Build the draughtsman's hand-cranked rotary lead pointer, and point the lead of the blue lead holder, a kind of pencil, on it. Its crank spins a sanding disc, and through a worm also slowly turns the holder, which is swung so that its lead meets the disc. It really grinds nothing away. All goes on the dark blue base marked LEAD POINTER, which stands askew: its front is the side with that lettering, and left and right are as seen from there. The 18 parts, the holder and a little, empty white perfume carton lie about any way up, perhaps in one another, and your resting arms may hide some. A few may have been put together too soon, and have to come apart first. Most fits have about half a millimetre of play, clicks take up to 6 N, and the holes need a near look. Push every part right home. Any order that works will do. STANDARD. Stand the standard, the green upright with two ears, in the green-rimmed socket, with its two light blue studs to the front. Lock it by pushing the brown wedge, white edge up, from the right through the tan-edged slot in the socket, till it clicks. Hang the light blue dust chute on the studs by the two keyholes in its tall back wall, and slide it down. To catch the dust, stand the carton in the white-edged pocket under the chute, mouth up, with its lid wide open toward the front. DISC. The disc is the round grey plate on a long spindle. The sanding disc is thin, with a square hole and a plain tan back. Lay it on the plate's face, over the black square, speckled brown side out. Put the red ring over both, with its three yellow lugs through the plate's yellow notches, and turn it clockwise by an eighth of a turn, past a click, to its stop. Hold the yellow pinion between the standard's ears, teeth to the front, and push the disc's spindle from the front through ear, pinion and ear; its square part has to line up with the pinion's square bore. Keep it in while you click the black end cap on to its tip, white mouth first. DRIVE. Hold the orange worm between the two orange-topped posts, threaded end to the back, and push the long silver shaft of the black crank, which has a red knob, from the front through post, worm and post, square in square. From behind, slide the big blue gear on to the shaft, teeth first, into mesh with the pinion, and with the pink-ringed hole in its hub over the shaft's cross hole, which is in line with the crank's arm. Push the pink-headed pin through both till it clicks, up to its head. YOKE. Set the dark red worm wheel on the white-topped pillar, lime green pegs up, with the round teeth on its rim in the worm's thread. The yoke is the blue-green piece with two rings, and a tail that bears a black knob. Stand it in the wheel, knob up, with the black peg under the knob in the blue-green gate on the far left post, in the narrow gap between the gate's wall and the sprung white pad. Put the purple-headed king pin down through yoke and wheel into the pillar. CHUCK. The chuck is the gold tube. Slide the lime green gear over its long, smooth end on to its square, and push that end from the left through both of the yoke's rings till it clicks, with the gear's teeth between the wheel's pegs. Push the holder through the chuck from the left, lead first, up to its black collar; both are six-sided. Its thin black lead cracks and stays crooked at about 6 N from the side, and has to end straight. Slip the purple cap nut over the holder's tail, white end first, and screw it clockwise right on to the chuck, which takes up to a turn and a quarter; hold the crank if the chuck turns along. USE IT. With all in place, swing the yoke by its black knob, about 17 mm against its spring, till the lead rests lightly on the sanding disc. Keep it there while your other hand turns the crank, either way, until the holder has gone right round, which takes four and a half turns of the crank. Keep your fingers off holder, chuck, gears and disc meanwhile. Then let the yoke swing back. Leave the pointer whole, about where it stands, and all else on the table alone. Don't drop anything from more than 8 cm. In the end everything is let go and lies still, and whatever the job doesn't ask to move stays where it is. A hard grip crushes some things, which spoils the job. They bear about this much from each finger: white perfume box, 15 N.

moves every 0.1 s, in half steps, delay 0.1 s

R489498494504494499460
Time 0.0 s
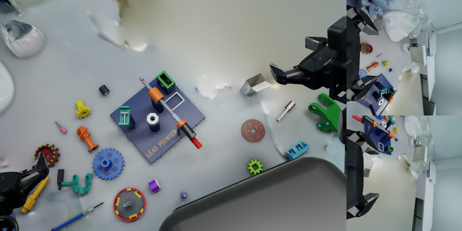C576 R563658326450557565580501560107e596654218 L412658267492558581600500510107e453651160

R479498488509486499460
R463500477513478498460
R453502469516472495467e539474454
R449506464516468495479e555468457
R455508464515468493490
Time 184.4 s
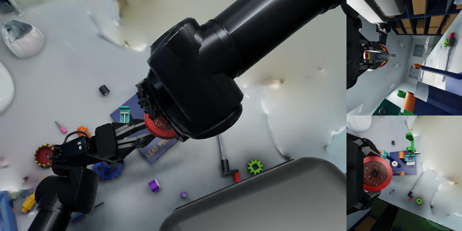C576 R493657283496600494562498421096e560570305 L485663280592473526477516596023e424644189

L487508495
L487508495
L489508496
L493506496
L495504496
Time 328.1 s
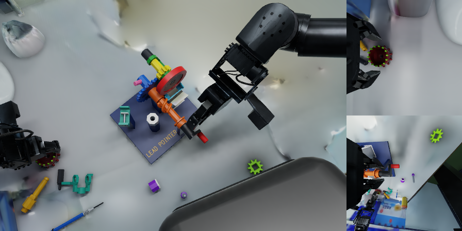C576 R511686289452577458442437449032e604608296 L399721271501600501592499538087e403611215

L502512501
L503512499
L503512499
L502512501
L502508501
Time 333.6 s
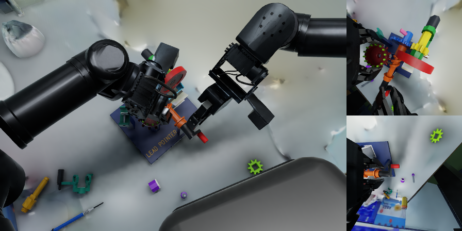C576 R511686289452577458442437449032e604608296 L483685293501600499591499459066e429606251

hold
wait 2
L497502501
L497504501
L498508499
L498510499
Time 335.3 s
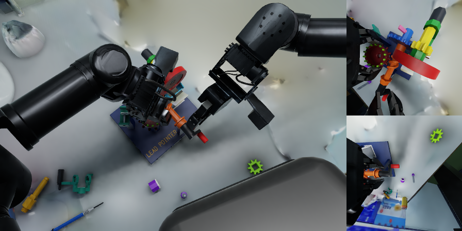C576 R511686289452577458442437449032e604608296 L483690293501600499591499459066e430608251

L500508500
L500510500
L500508500
hold
hold
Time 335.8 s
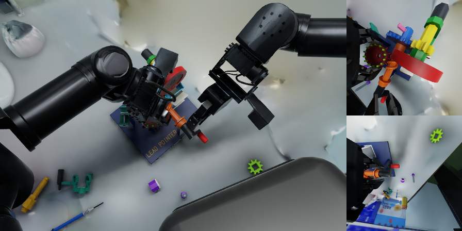C576 R511686289452577458442437449032e604608296 L483692294501600499591499459066e430609251

Le499492504
Le499492504
hold
hold
hold
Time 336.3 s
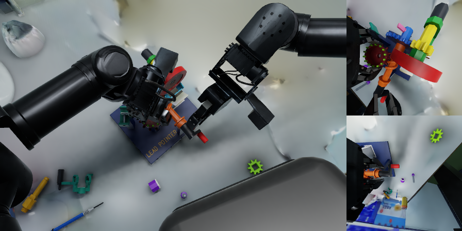C576 R511686289452577458442437449032e604608296 L483692294501600499591499459066e430608251

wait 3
L500502500500500500514
L500500500500500500509
L500500500500500500507
hold
L499484502
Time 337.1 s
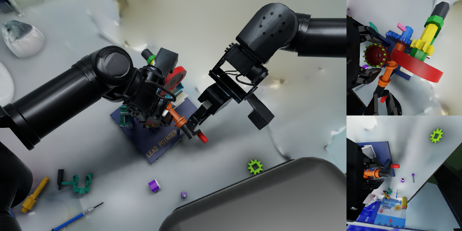C576 R511686289452577458442437449032e604608296 L483692294501600499591498459074e430608251

L499468502
L497460503
L495462502
L495478502
L495492502
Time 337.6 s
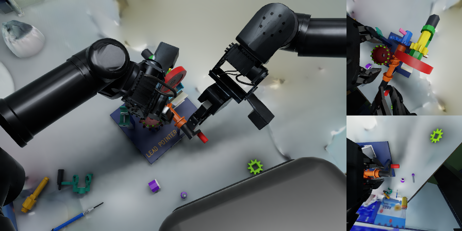C576 R511686289452577458442437449032e604608296 L483685294502600499591498459074e429605251

L496498499
hold
hold
hold
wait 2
R500492494494506498500 L480496489500496500464
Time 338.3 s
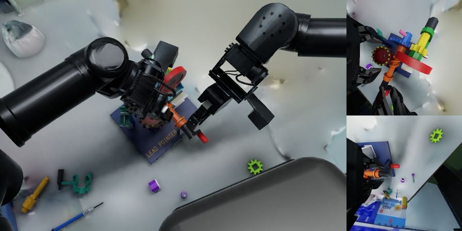C576 R511686289452577458442437449032e605608296 L483685294501600499591498459074e427604250

R501484485489510494500 L460490480500494500464
R502480482485512493500 L443488474500490500475
R501476479485514493500 L440486471503490499492
R502474482485516493500 L436486470503490499500
R502484488491510495500 L462490483501492498500
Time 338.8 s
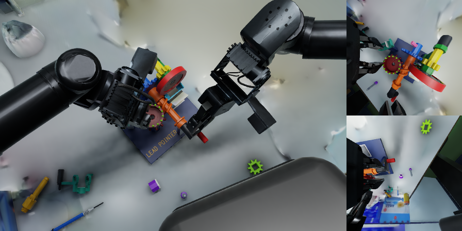C576 R511681284452575454434435463032e607607295 L471682288501600499594499465040e418603243

R501486490493510496500 L462496483501492498500
R499480483487514494500 L450498474503492499500
R501478479485516493500 L433500467502488501500
R503488486491510495500 L461500478501492498500
R503492484491510495500 L462504481501492498500
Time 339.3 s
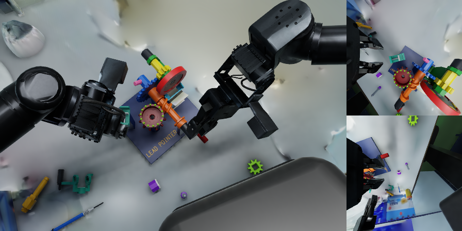C576 R511676280450572453427435478032e611606293 L458681281501600500596499472039e408602232

R500490481487514494500 L450508474501492498500
R501488477485516493500 L435512467500490500500
R503494484491510497500 L463508479500492500500
R503498484489508496500 L465512480501492498500
R500498481485514493500 L451516475503492499500
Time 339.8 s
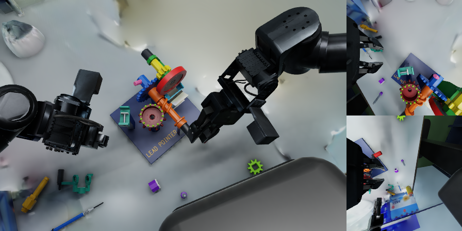C576 R511673276448570451423437492032e614606291 L446683276502600501598498479039e402601222

R501498477484516490500 L435520467502490501500
R504498482491510495500 L463512479501494498500
R501502484491510495500 L465516480501492498500
R500504481485514493500 L453524476501492498500
R502506475484514492500 L440530467500490500500
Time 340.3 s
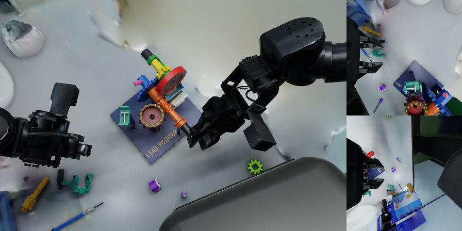C576 R511673272446567449419441509032e617606289 L434688270503600503599498485039e398601211

R504504482491510495500 L464518481500492500500
R502506482491510495500 L466522482501492498500
R501508479485514493500 L456532479501492498500
R502512475484516492500 L441540469500490500500
R501508484489510496500 L464526481500492500500
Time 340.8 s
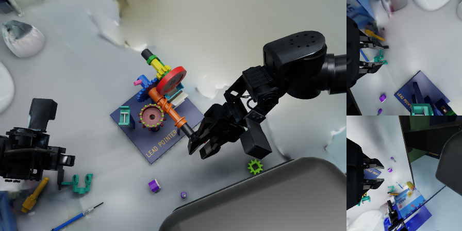C576 R511674267444565449418448525032e619607287 L422695264503600504600497492039e396601203

R501510484489510496500 L466528482500492500500
R500514481487514494500 L460540480501492498500
R502518475484516492500 L449550470500490500500
R502510482489510496500e506514487 L469534479
R502514482489510494500e506514487 L485544489
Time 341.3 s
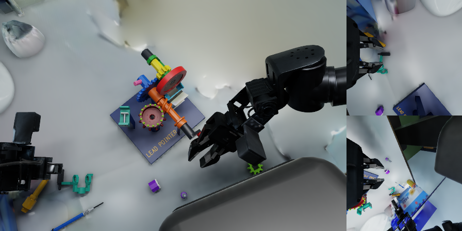C576 R511677263441561448420455539032e621609285 L412704259503600505600497498039e396602198

R500520481485514493500 L492562499
R500524475484516492500 L496576492
R500536468480520489500 L500546494
R500544462476524490500 L502516494
R502556458474524489500
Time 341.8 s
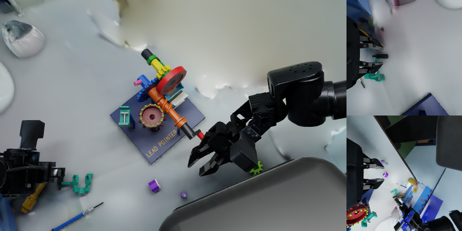C576 R511684257436558449426469559032e621613282 L410716258503600504600497499039e397606200

R503566461475524487500
R500566462477522488500
R501558466480518491500
R501550471484514492500
R501528484491508495500e497522484
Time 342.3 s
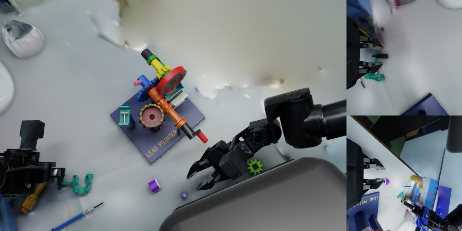C576 R511698250432555451436487575032e620620279 L410716257503600504600497499039e397606200

R501522485493506496500e499520485
R498524489492508497500
R498526487491508497500
R498520489492506497500
R499514491494504498500
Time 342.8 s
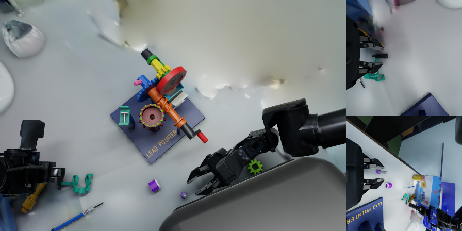C576 R511704247431554452441495580032e619624276 L410716258503600505600497499039e397607200

R498512493496504499500
R498510493
R498510493496504499500
R498510493496504499500
R498510493496502499500
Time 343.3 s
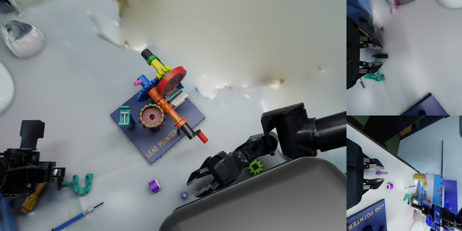C576 R511707246430553453443498582032e618626275 L410716258503600505600497499039e397607200

R498506495
R499502497
hold
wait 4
L500504500
L499510502
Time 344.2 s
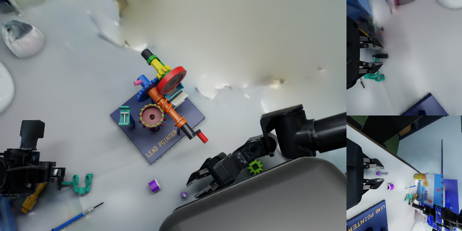C576 R511708245430553453444499583032e618626275 L410716258503600505600497499039e397607200

L500512500
L501512498
L501508496
L501508496498498499500
L501512498
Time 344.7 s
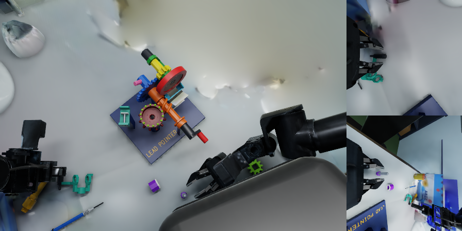C576 R511708245430553453444499583032e618626275 L410718258503600505600497499039e398608201

L501514498
L501512496
L501508496
L501510496
L501512498
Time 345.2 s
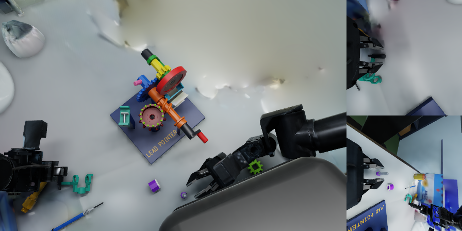C576 R511708245430553453444499583032e618626275 L410720259503600505600497500039e398609202

L501512496
L501512496
L501512496
L501512496
L501512498
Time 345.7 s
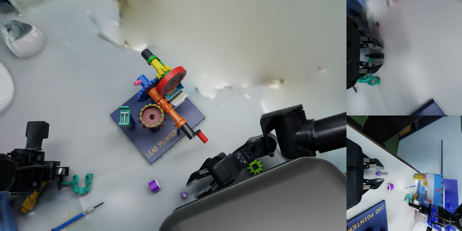C576 R511708245430553453444499583032e618626275 L410723259503600505600497500039e399610203

L501514498
L501514498
L501512496
L499508496
L499504496
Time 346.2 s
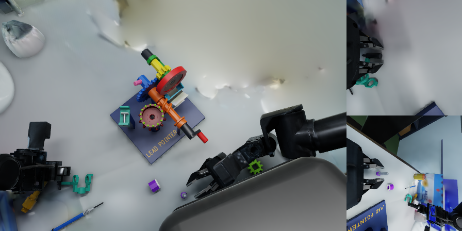C576 R511708245430553453444499583032e618626275 L410726259503600505600497500039e400612204

hold
hold
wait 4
L500500500501500498461
L500500500501500498461
L498500499500498500474
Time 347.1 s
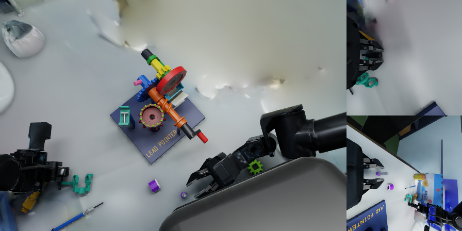C576 R511708245430553453444499583032e618626275 L411726259504600504600496500022e400612204

L498500499500498500484
L498500499500500500484
L498500499500500500484
hold
hold
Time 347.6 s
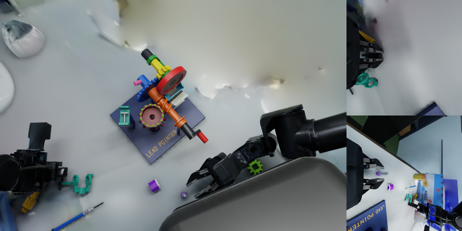C576 R511708245430553453444499583032e618626275 L411726258504600504600496500017e399610202

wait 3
L502476501
L501454503
L521424524520500498490
L541406539534500499490
L553406537539502498490
L557412536539502498490
